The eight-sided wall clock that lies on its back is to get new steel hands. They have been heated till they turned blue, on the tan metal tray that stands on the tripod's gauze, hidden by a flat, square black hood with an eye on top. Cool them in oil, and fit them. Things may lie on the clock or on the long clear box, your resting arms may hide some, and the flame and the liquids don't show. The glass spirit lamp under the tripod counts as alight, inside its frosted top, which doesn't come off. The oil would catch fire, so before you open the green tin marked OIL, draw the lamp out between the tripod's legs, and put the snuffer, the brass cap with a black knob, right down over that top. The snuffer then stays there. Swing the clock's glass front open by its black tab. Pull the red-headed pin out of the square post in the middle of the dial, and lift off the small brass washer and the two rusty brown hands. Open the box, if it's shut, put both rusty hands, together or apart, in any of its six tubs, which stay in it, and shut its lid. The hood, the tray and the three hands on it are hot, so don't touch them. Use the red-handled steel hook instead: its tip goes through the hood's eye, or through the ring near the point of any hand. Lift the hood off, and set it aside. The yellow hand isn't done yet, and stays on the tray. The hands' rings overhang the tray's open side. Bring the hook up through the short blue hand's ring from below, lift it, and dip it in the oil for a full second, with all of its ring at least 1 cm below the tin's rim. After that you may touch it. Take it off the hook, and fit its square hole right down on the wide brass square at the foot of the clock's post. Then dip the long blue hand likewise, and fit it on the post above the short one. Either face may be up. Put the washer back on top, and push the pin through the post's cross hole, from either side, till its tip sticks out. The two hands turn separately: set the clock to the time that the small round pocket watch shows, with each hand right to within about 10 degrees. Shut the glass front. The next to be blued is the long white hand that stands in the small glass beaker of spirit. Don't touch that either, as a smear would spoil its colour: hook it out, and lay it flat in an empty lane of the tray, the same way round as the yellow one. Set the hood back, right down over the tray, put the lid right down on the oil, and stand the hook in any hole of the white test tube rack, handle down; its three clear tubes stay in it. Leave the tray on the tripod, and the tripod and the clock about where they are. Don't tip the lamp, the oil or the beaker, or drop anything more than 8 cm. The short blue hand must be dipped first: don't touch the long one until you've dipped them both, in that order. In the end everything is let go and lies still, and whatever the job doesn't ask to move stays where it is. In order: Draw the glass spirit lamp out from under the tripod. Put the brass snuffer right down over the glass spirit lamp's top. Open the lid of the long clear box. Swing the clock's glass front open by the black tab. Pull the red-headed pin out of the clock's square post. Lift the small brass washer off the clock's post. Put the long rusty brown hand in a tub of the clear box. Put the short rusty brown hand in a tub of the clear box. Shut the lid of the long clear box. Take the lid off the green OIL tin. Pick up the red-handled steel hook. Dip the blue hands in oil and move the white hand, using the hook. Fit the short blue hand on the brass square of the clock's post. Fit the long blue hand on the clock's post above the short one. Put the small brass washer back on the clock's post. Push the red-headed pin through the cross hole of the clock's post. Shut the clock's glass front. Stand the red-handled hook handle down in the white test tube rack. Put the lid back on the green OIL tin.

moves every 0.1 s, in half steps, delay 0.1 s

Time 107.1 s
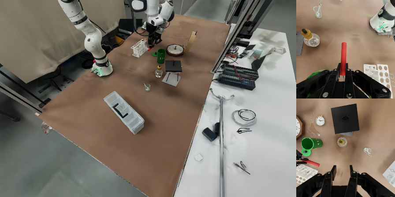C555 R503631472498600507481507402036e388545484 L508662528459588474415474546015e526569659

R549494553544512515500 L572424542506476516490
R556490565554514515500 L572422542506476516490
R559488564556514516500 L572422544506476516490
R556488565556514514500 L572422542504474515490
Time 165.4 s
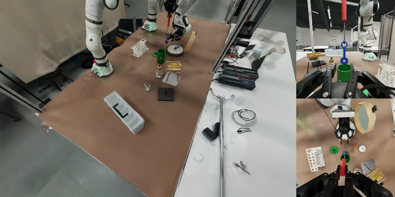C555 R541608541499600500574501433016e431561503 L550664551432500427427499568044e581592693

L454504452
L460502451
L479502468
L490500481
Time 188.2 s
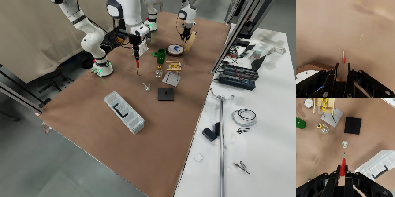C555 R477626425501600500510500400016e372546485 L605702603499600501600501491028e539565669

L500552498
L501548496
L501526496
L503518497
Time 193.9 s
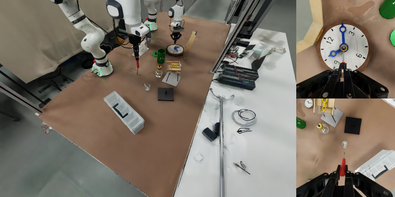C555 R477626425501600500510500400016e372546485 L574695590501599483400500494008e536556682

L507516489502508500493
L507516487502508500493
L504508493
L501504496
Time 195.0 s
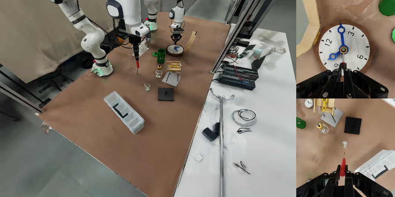C555 R477626425501600500510500400016e372546485 L575698588500599484400500499008e538557680

hold
L500500498500498502493
L500502498
L500502498
hold
L499498494
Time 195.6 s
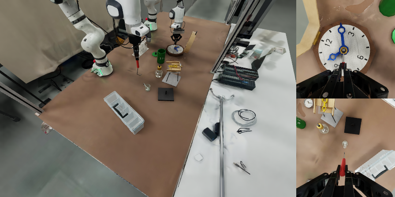C555 R477626425501600500510500400016e372546485 L575698588500599484400499498008e539558679

L500500492
L498500489
L500500490
L499500485
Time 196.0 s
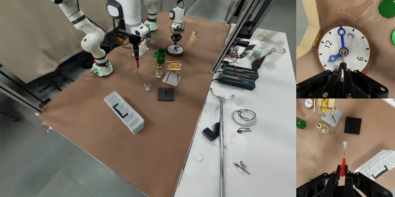C555 R477626425501600500510500400016e372546485 L575698586499599483400499499008e539558678

L502500484
L500502484
L502500484
L500500490
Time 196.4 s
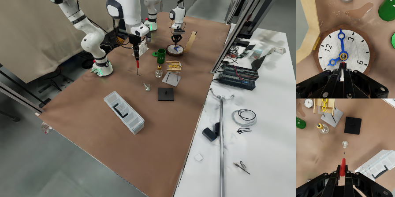C555 R477626425501600500510500400016e372546485 L575698582499599483400499499008e539559677

hold
hold
hold
hold
hold
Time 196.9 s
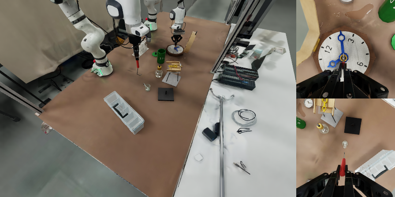C555 R477626425501600500510500400016e372546485 L575698582499599484400499498008e539560677

L500502502500498500519
L500502502500498500519
L500502502500500500518
L500498498500500500509
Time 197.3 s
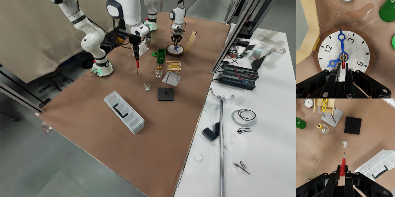C555 R477626425501600500510500400016e372546485 L575698582499599484400499498026e539560677

hold
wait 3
L500470498
L502442499
L507402498498494500474
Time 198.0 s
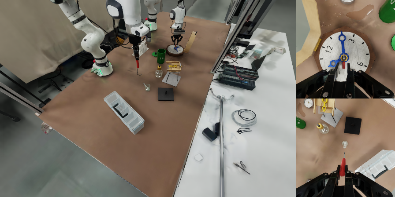C555 R477626425501600500510500400016e372546485 L576692581500599484400500497026e537558679

L511386497498490500474
L520384493498484501476
L524388487498480501487
L531392483496478501500
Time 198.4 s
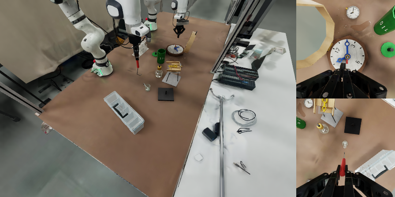C555 R477626425501600500510500400016e372546485 L580668579502598482401500486000e531552687

L531394483496478499500
L535394482496474499500
L538396480496470499500
L545400476494466499500
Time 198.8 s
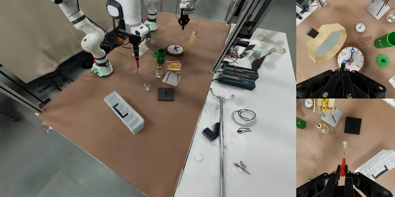C555 R477626425501600500510500400016e372546485 L588645575507597479406499466000e528550690

L552404471495462497500
L564412466495456495500
L570420457495450495500
L580452451493444494500
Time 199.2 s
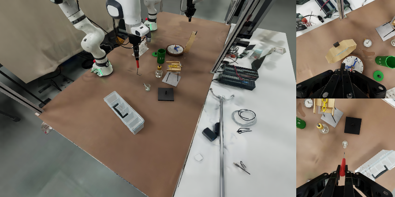C555 R477626425501600500510500400016e372546485 L601626568517596478423499437000e530552687

L584476452494440492500
L577532455494446490500
L568566459496452491500
L548590471498468493500
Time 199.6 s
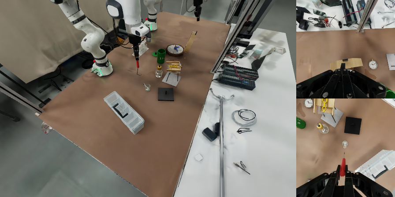C555 R477626425501600500510500400016e372546485 L616630560531594484455500411000e537559677

L534588479497480495500
L519570488499492498500
L518560492
L518548492
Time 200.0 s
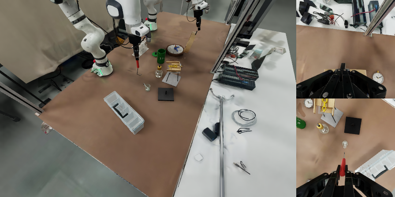C555 R477626425501600500510500400016e372546485 L622647557534593486462500407000e541565670

L518544492
L512522495
L505504495
L489490503
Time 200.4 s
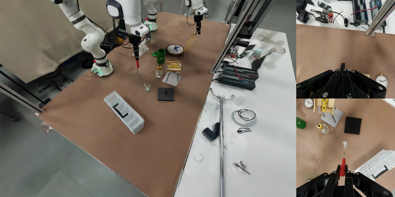C555 R477626425501600500510500400016e372546485 L624652556534593486462500407000e543567668

L475490510
L463492516
L466490514
L451492523
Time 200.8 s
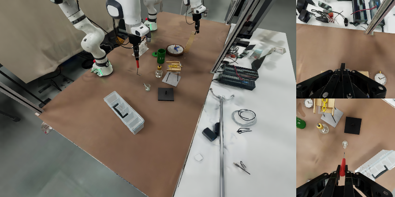C555 R477626425501600500510500400016e372546485 L619650558535593486462500407000e539564671

L436490528
L422492535
L422496533500500502500
L424504533501500506500
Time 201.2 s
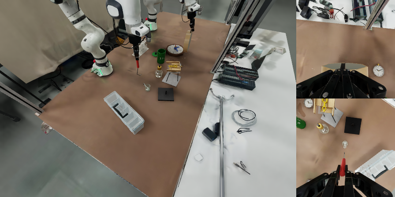C555 R477626425501600500510500400016e372546485 L605648564534593486462500407000e533557677

L424508533502500509500
L424514533503500511500
L424516533503500511500
L425522531503500511500
